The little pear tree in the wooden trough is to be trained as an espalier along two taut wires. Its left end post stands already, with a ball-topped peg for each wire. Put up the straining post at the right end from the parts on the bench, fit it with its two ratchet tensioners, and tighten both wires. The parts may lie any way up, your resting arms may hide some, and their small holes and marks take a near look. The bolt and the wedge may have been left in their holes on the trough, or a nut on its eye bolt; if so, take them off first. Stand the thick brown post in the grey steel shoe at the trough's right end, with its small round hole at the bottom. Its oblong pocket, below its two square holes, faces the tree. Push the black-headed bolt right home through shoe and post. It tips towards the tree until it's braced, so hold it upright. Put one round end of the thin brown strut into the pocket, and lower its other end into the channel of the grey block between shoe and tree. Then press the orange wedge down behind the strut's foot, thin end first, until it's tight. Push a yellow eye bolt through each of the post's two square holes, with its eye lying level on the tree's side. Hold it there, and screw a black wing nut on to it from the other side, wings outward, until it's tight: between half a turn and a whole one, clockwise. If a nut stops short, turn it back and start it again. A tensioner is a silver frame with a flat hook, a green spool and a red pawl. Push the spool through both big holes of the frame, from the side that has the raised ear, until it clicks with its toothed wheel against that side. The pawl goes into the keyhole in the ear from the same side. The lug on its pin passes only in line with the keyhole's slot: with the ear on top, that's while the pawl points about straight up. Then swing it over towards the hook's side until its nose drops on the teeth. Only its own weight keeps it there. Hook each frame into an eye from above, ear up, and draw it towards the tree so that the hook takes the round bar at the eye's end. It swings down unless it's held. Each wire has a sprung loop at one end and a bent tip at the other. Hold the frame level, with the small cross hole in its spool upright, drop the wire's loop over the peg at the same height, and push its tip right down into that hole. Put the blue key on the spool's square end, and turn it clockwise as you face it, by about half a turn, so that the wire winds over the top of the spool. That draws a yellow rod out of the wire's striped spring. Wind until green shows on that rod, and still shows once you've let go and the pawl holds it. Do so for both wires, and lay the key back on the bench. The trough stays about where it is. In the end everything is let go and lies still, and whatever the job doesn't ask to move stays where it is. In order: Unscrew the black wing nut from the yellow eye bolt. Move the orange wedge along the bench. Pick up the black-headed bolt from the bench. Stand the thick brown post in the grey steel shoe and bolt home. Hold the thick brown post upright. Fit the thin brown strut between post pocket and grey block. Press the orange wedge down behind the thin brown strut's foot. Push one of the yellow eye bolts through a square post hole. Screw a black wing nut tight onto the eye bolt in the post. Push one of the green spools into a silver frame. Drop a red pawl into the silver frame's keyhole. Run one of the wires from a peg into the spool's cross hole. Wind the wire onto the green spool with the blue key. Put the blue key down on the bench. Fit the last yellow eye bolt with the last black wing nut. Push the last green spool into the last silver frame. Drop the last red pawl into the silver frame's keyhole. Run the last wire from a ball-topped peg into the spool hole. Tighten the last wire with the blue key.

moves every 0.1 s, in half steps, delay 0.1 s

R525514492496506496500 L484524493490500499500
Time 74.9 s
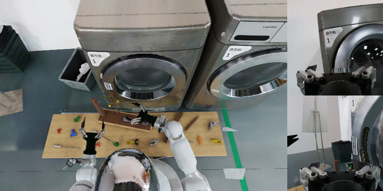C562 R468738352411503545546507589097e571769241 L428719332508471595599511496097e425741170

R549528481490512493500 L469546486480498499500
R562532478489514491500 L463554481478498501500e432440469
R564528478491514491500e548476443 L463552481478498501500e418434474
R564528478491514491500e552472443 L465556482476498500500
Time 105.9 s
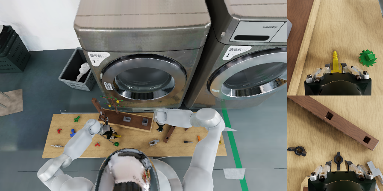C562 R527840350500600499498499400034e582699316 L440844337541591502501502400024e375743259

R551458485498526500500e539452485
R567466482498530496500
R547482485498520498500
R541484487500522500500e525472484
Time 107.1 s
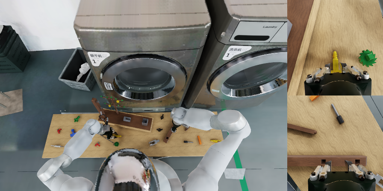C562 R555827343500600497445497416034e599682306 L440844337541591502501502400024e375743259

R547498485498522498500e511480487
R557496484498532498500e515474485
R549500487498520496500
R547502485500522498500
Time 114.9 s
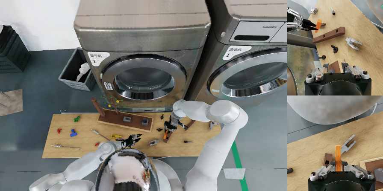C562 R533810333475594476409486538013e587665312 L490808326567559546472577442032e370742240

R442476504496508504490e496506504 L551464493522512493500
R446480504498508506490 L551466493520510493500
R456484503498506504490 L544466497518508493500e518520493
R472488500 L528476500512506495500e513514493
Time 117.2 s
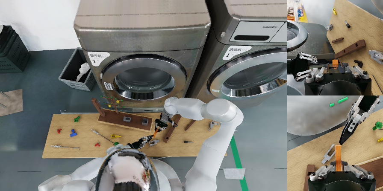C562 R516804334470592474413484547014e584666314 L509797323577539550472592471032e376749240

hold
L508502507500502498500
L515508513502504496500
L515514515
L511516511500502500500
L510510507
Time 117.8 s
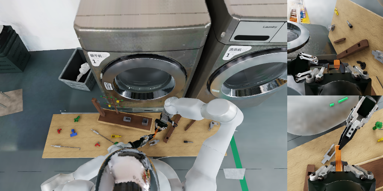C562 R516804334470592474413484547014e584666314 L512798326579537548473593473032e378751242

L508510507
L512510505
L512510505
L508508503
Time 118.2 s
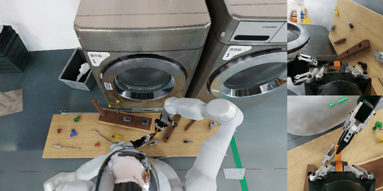C562 R516804334470592474413484547014e584666314 L514799327580537548474593473032e380752243

L506510500
L506508502
L504506502500500500468
L500506500500502500468
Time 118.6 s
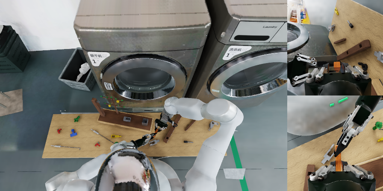C562 R516804334470592474413484547014e584666314 L515800328579537548474593473021e382753244

L500504498500502500479
L502498498500500500485
L502498498500500500485
L502498498500500500485
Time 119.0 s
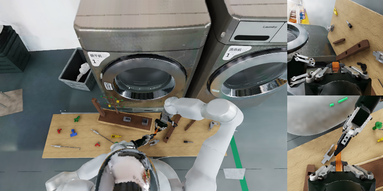C562 R516804334470592474413484547013e584666314 L515801328580537548473592473015e382753244

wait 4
R500500500500500500514
R500500502500500500512
R500500502500500500510
L496504502
L496506502
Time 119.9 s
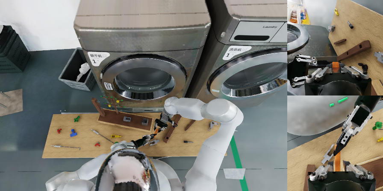C562 R516804334470592474413484547024e584666314 L516800328580537548474593473015e382753244

L496504502
L498504502
hold
hold
hold
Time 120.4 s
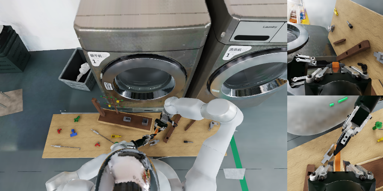C562 R516804334470592474413484547024e584666313 L516800328580537548473593473015e381753244

hold
R508484505 L472510506510506507490
R515470509500502500500 L445522510519512513490
R515472511 L445524512517508513490
R528488502498508500500 L443528512517508513490
R536494498496514500500 L443522510521514513490
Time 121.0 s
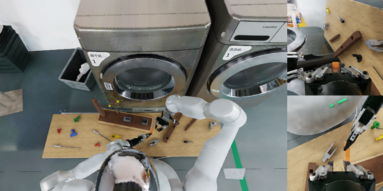C562 R519799335469591474414484549025e587664311 L506804329581537546464593488015e375747245

R534498500498514500500e540508477 L443526512517510513490
R542512497498518500500e550520471 L447524510517510513490
R553526492496524502500 L441526508519512515490
R551526489496522502500 L445524512517508513490
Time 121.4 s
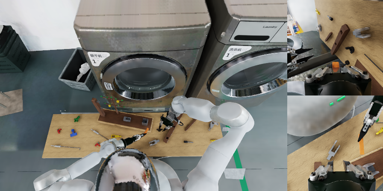C562 R526801335466591476420485558025e594665307 L495808332581539545455589503015e371743246

R551528489496524502500 L449522511517510511490
R557532490496528502500 L445524508519512513490
R557532488496526500500 L443526512515508515490
R557532492496526500500 L447524510517510513490e490488495
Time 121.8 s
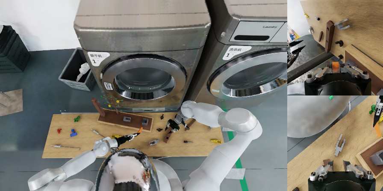C562 R538807333461590480433487573025e603670300 L482813334580541544447582520015e367737246

R559534492496528502500 L443522510521512513490e490488495
R559532490496526502500e541530461 L441524512515508513490
R559532490496526502500e541530459 L445524512515510513490
R561532494496528502500 L443524514521512513490
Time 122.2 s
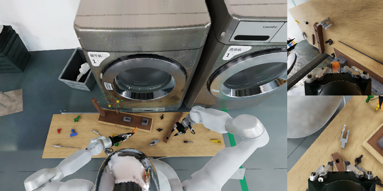C562 R548813331457589484445488583025e609674295 L473817336580542543443575534015e365735246

R557530494496526500500 L443524512517510513490
R559532492496526500500 L443526510517510513490
R561534492496528500500 L441522512521510513490
R561534490496524500500 L443526510517508513490
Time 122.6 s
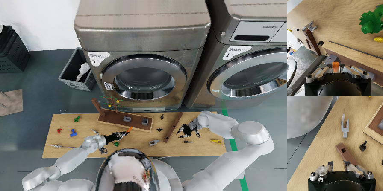C562 R560820329454588491464491593025e615679288 L460822339579544543439561551015e363732248

R559532490496526500500e524526466 L443524510517510513490
R563534490496528502500e525528464 L441524512519512513490
R557530492496526502500 L443524512515510513490
R558530496496526500500 L443524510515510513490
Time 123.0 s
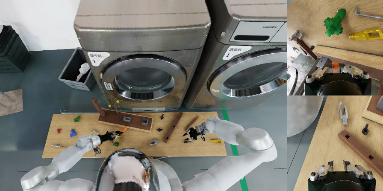C562 R572827327452587496481494598025e619684283 L449826341579546542439548563015e363731249

R561532494496528500500 L441524510519512513490
R559532492496524500500 L445524510517508513490
R555530492498522500500 L443526510517508513490
R557530494498524500500e509522479 L439526510521514515490
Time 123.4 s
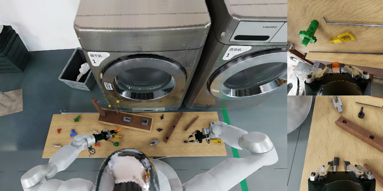C562 R581832325451587501497497600025e620687280 L439830344578547542440535572015e363731250

R543522493498518500500 L449522511515508511490
R528512498498510500500 L449522511515508511490e508512503
R520508503500508500500 L445526508519512513490
R516508499500506500500 L447520510515508511490
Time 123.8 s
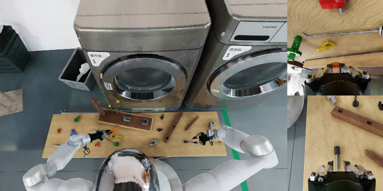C562 R588836324451587505508498600025e622690277 L429834346577548542444519581015e364732251

R508502501 L457522509511506511490
R504500502 L465520510511508509490
L468522506510506507490
L478514503506502504490
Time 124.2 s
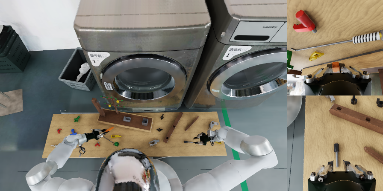C562 R590837324451587506510498599025e622691277 L419838348576550543448506585015e366735254

L488516499504502504490
L492518499
L492518501504502502490e516524497
L492512499e514520495
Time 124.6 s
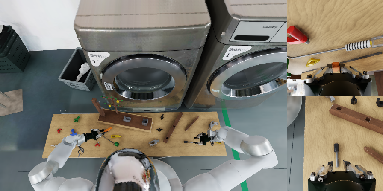C562 R590837324451587506510498599025e622691277 L417841348575550543449503586015e368736255

L496510500
L498514498
L502516498
L502512500
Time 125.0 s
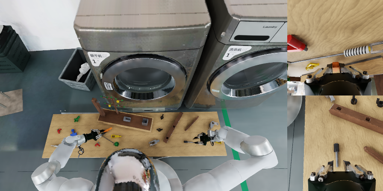C562 R590837324451587506510498599025e622691277 L416843348575550543449502586015e370739254

L502510498
L502506496
L502502496e506510494
Le506508494
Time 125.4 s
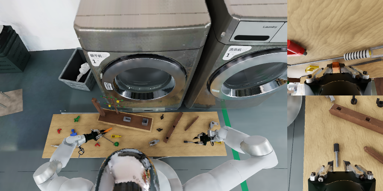C562 R590837324451587506510498599025e622691277 L416845348575550543449502586015e371741255

hold
L504500498
L504500498
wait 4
R496510498 L500500500500500500514
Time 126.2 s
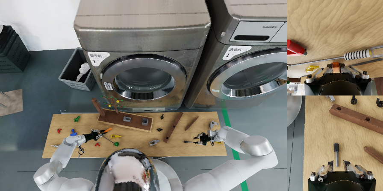C562 R590837324451587506510498599025e621691278 L416845348575550543449502586015e372741254

R490522497498496500500 L500502500500500500511
R486526497 L500502500500500500509
R486522503
R490516501
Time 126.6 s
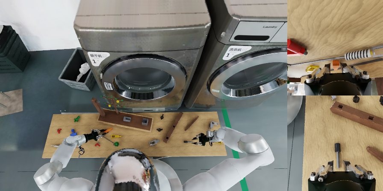C562 R588842324451587505509499600025e620693281 L417845348575550543449502586025e372742254

R492512501
R492512503
R490512501 Le507510490
R492510501 Le509512489
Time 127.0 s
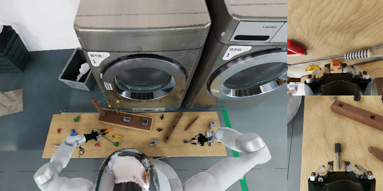C562 R587844324451587505509499600025e619695282 L417845348575550543450502586025e372742254

R492510501e500510498
R494510502e500512496
R496504502500498500475
R500500500500498498475
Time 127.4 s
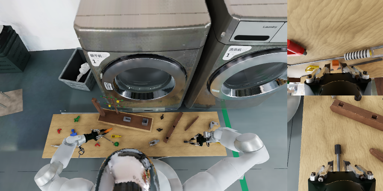C562 R585846324451587505509499600015e618697282 L417845349575550543449502586025e373743253

R500500498500498500485
R498500498500500500493
R500502498500500500493
R498500500500500500493
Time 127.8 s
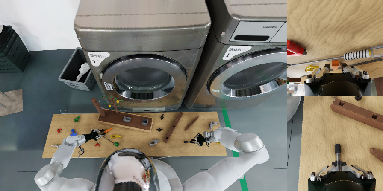C562 R585846324451587505508499600007e618697282 L416845349575550543449502586025e372743253

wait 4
R490480501502498500493 L493486489
R478462503502494502493 L483472481
R456460505504490504493 L493464485502496496500
R440468502504486504493 L515462493504492494500
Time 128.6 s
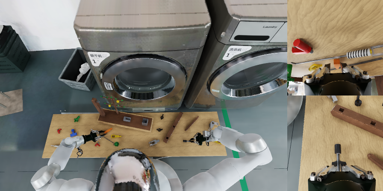C562 R581840325450587504504497600007e619694281 L414841345575550544448502585025e369740249

R452480501504490504493 L521476491502496494500
R450486503504488504493 L530474496502494494500e496498472
R438486504506484502493 L540470501503490492500e494498464
R425482509508482505493e498502506 L553466494501492490500
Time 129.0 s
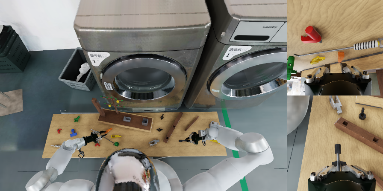C562 R572837325449586503496494600007e619692281 L419838343574547548444504583025e367738243

R425480507508482507493e498504502 L554460498501490490500
R425478509510482507493 L558456498499490490500
R425478509510482505493 L565456492499490490500
R425474507510482505493 L563452492499492492505
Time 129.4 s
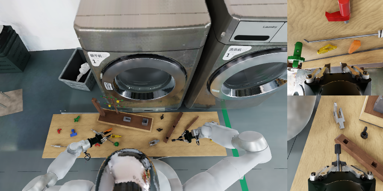C562 R558834327446584501483488598007e618692283 L430832342573544553438509578025e365736238

R425472507510482505493 L563452486495494492505
R427472505510482505493 L561450490495492492500
R427470505512482507493e496502506 L561450486494494494500
R429470505514482507493e498504504 L561450482492496493500
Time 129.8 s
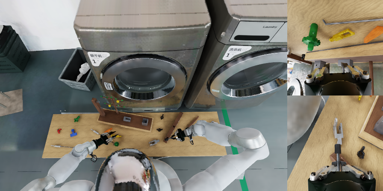C562 R542828329443582500470479593007e616691287 L443824338571543555434516573029e363732233

R429468505514482505493 L559450484492494493500e493488482
R430466503512482505493 L559450480492496495500e493488483
R427462505514482507493 L558448478490498495500
R432464503514484507493 L553446480492498497500
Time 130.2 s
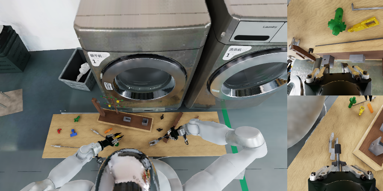C562 R528821330440580501459469586007e615690289 L454816333571546554432524569029e361729230

R420454501518480507493 L562440470488498499500
R408446502522476507493e493502510 L573430461484500499500
R402436499523476510493e493504508 L571422463486502499500
R404434498523476510493 L563426464488504499500
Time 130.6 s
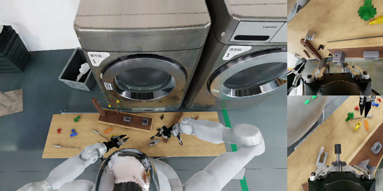C562 R512811331436577503449455573007e613689291 L467805325569553549431531565029e359725230

R406430496523476510493 L552430471490504501500
R408428494525478510493 L544432479490504503500
R420436493521480509493 L535436488492504501500
R431444489517482509493e496504506 L528442494496504502500
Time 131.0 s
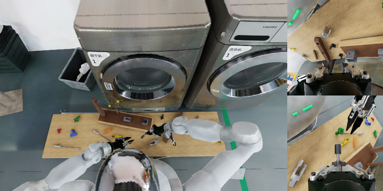C562 R496799330432573505443442557007e612688293 L474795320569559542431535564029e358724231

R452460495514488507493e498508502 L516460499
R468470494510492505493 L514468501500502500500
R486486497506496502493 L506484502
R492494497 L502488506
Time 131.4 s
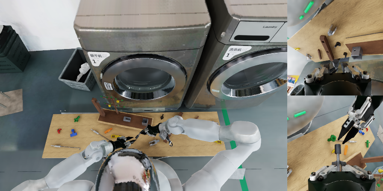C562 R487792329428569506441434547007e611688294 L478788319569561539432535565029e358724233

L500496504
L500496504
L500496504
L500496504
L500496504
L500498504
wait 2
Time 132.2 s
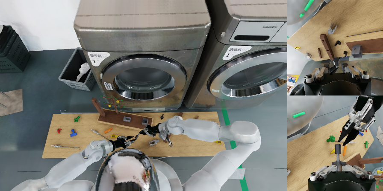C562 R487792329428569506441434547007e611688294 L478787319569560540432535565029e359725234

hold
L506506506498496506500
L511512511495492510500
L522510507496494506500
L520510505498496504500
L514510505e504508524
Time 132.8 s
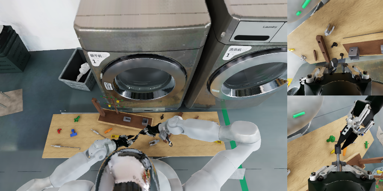C562 R487792329428569506441434547007e611688294 L480789321564565542427533560029e361730235

L510510503e498496526
L504514504
L508514505
L506508504
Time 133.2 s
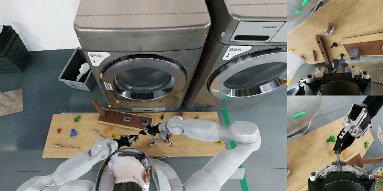C562 R487792329428569506441434547007e611688294 L482791323564565542427533560029e362732239

L504508502e497496518
L504508502e497492522
L502508500498500502470
L500504498498500502470
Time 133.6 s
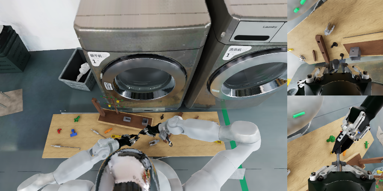C562 R487792329428569506441434547007e611688294 L483792323563565542427533560018e362732241

L500502498500500500482
L500502498500500500484
L502502498498500500484
L502502498498500500484
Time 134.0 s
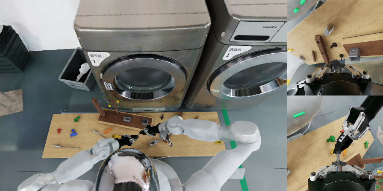C562 R487792329428569506441434547007e611688294 L483792323563565542427533560017e362732241

hold
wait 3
R500498500500500500514
R500498500500500500512
R500498500500500500510
